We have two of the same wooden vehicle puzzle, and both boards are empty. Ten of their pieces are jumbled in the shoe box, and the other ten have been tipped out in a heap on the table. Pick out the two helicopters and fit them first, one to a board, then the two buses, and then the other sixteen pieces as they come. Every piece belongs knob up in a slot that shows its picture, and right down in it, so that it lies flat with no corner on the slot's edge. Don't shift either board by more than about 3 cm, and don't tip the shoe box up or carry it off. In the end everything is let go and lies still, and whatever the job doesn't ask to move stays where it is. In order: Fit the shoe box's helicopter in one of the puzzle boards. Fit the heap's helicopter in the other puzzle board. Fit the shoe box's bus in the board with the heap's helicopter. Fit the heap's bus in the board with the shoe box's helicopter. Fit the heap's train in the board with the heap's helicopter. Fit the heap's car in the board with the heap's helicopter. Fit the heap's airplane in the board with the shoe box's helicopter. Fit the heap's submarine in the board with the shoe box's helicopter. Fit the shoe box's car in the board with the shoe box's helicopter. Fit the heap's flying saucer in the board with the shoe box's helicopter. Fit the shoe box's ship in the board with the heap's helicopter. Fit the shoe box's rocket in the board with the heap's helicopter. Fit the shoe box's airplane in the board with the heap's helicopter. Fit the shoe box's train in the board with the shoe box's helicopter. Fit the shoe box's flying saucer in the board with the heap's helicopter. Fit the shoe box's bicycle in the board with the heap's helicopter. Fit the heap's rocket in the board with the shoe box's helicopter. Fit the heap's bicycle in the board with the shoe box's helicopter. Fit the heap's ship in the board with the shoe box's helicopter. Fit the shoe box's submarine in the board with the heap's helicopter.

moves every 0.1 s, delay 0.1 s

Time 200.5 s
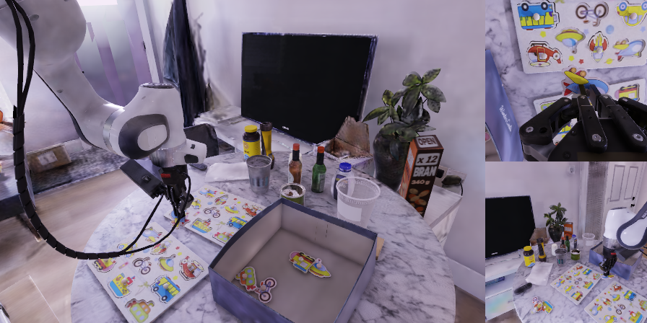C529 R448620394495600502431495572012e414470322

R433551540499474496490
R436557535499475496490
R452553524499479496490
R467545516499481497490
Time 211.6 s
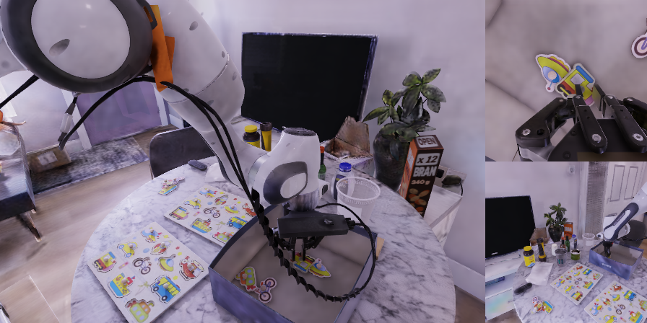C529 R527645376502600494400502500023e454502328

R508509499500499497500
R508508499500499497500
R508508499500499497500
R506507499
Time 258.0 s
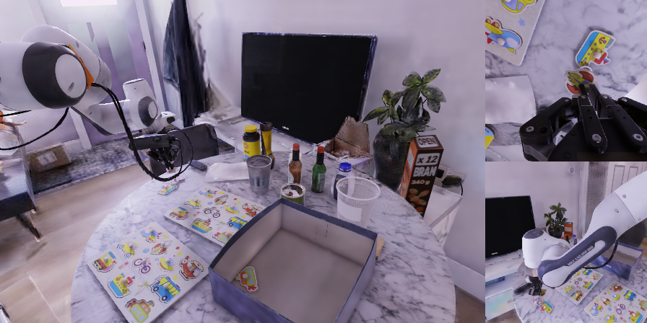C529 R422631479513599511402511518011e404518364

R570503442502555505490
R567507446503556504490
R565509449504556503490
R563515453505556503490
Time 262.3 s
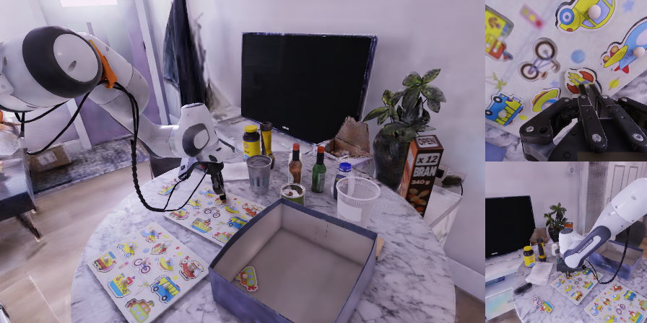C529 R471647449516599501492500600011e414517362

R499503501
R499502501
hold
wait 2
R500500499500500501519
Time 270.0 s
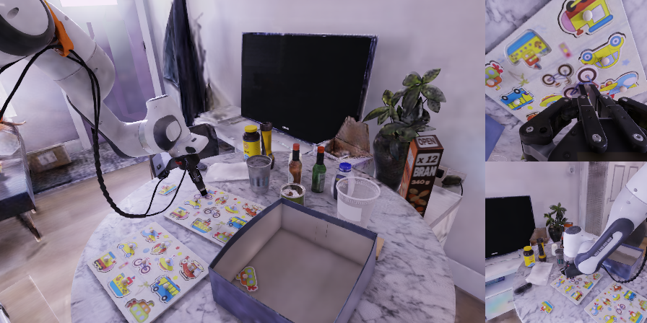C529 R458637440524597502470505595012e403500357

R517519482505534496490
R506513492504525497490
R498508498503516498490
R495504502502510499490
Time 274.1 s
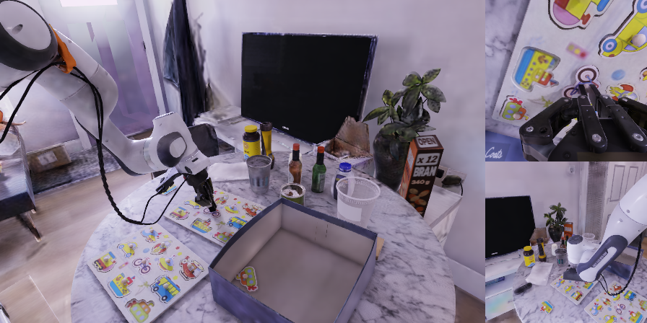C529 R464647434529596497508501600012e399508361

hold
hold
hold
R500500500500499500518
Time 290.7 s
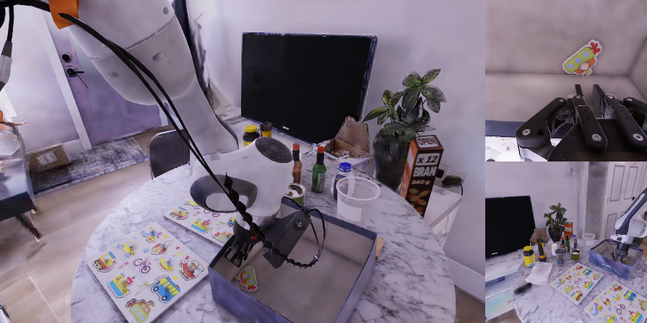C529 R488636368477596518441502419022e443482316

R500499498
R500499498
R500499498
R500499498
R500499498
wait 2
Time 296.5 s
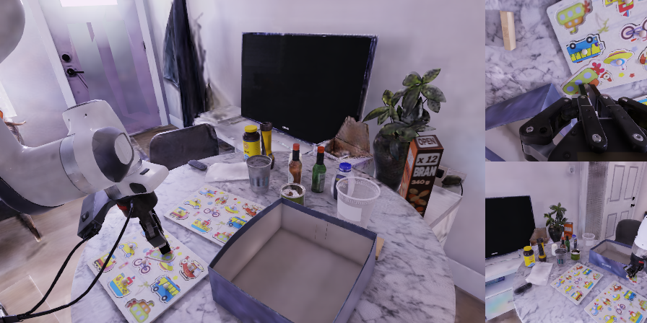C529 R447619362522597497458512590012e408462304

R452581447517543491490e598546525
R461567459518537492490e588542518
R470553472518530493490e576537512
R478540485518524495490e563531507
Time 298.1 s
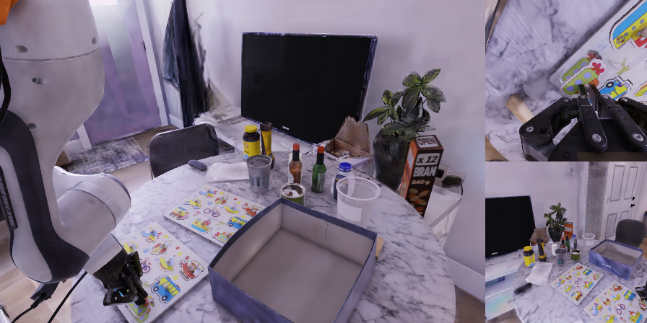C529 R433642347529596500500500600012e435475312

R498500499
hold
hold
hold
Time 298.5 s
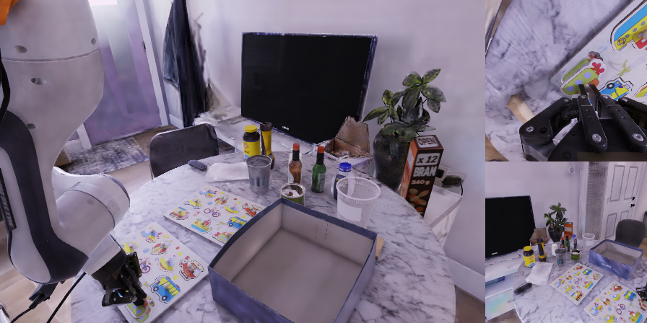C529 R432642347529596500499500600012e435475312

hold
R500503500
R500506501
R499509501
R499512502e523515497
R499511503e526516494
R499510504
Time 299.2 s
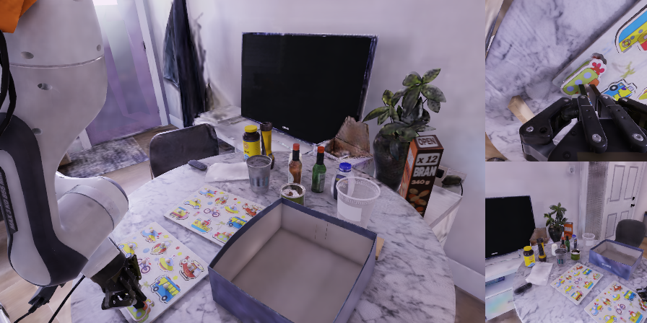C529 R432644346530595500499501600012e437476312

R500509504
R501508504
R501506505e522513489
R501505505e523514486
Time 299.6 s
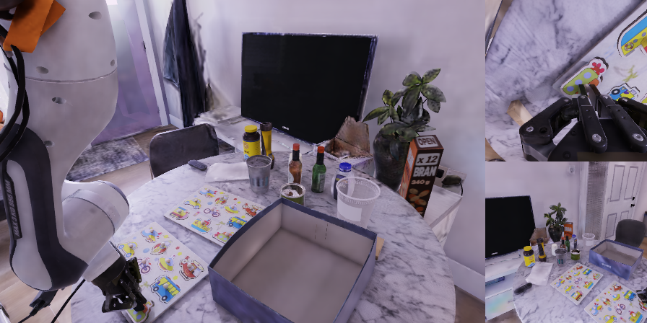C529 R432645346530595500500500600012e442479311

R500505504
R500506501
R500506500
R500505501e521515484
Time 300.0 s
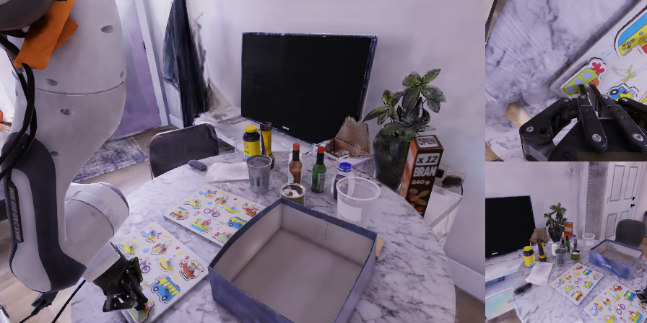C529 R432646347530595500502499600012e446481308

R501504502e519513485
R500504501
R499504499
R499503499
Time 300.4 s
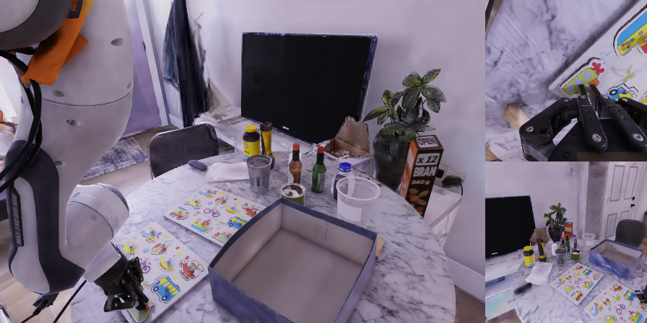C529 R432647347530595501502499600012e450483305

R500502501
hold
hold
hold
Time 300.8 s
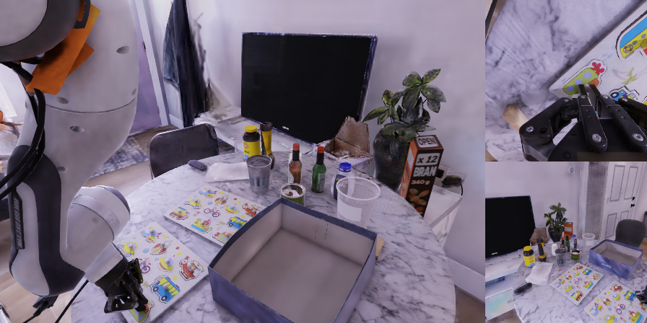C529 R432647347529596500499500600012e451484304

hold
hold
R501500500500501499518
R501500500500501500518
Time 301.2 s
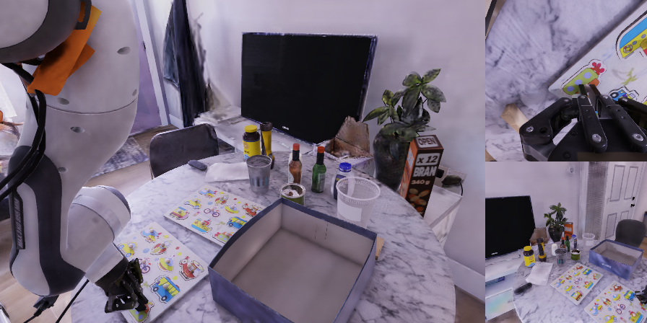C529 R432647347529596500499500600012e452485304

R498486501500501500518e492490489
R494473501500501500510e476475486
R504453515499501500494
R516439526498500499493
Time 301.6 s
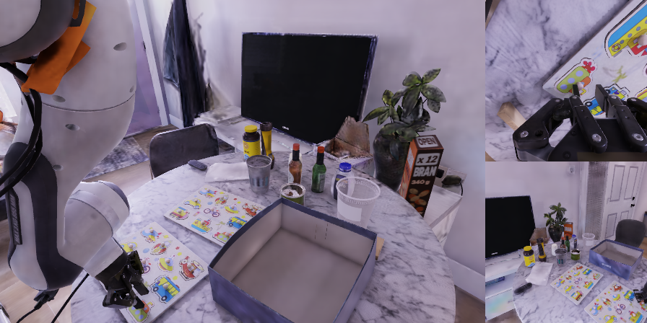C529 R431644350528596501500499600029e449482302

R533427545499500498495
R546421559500499495500
R550435562500498494500
R549452559500498493500e457482513
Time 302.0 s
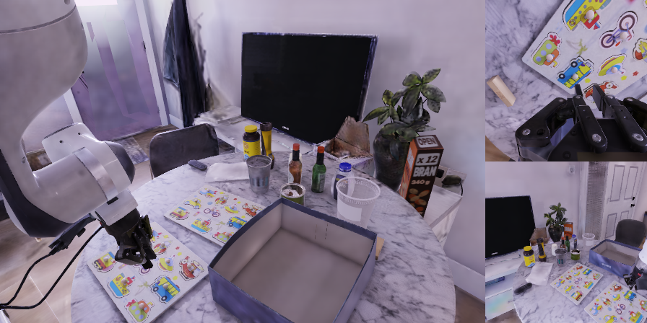C529 R438626364525597499502500600023e433470299

R538471546501498496500
R527485535
R514495520
R505500512
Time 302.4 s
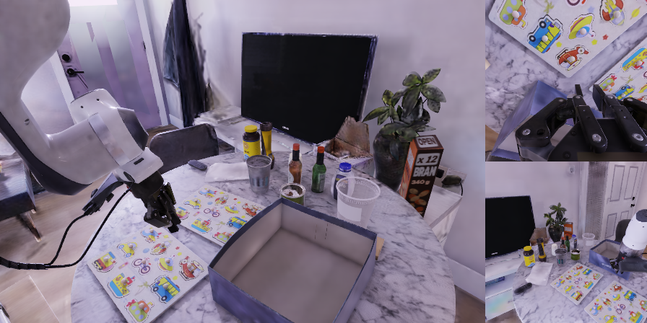C529 R451615378531595501500499600023e425466301

R498502507
R496502505
R496501504
R496501504
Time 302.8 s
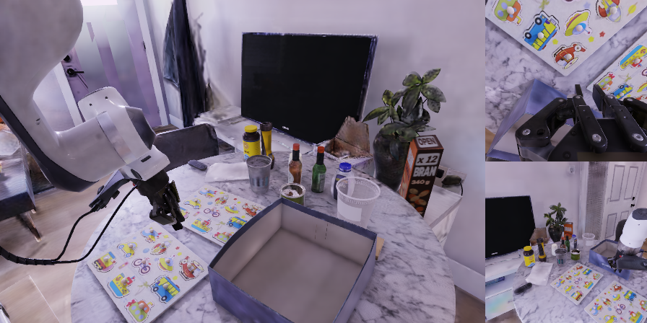C529 R452616380529596501500499600023e428468301

R497500503
R499499502
hold
R502499499
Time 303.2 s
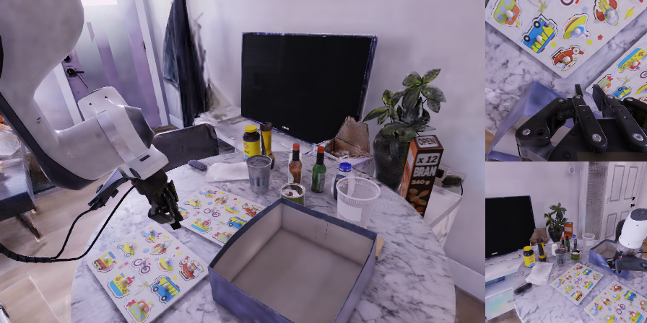C529 R451616381528596500500500600023e429468302

R502499499
hold
hold
hold
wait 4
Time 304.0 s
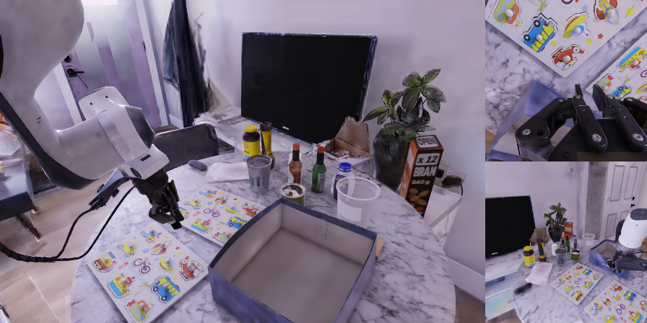C529 R451616381529596500500500600023e428468302

hold
hold
hold
hold
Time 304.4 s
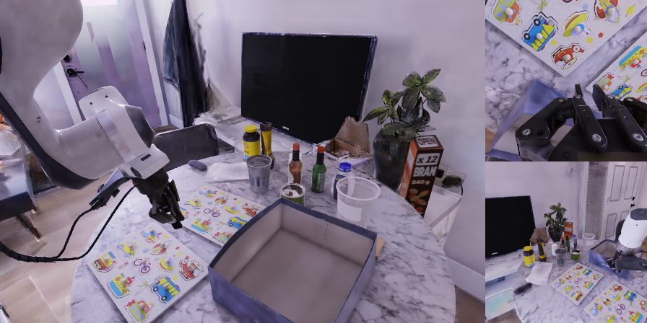C529 R452615381529596500500500600023e428468302

hold
hold
hold
hold
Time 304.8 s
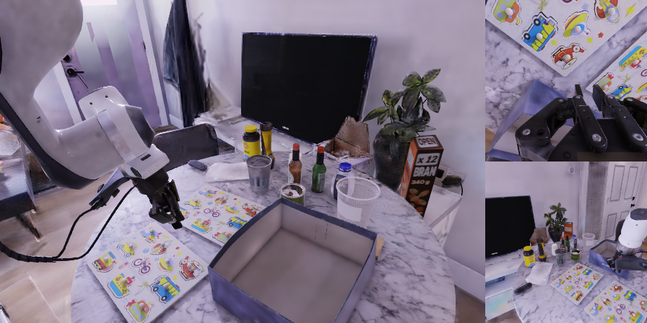C529 R452615381529596500500500600023e428468302

done
